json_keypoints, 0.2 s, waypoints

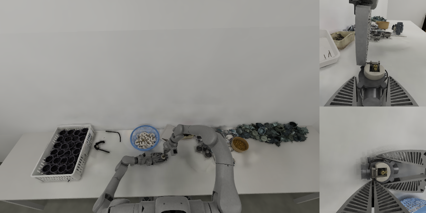R 501 4 68, 3 28 -96, -25 93 27, 1. L 469 32 33, 25 -88 -41, -96 -28 0, 66. Camera -79 40 1299, 68 0 -73, -2 -100 -2
{"right": {"points": [497.5, -30.0, 182.9, 503.5, -5.6, 65.1, 498.3, 13.7, 70.6]}, "left": {"points": [438.7, 136.7, 81.9, 427.7, 19.6, 32.6, 510.6, 43.7, 32.6]}}

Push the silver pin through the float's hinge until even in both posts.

{"right": {"points": [493.3, -31.1, 182.8, 499.2, -6.3, 65.1, 494.2, 12.3, 70.5]}, "left": {"points": [438.7, 137.4, 80.4, 431.8, 21.7, 30.6, 506.4, 43.4, 30.5]}}
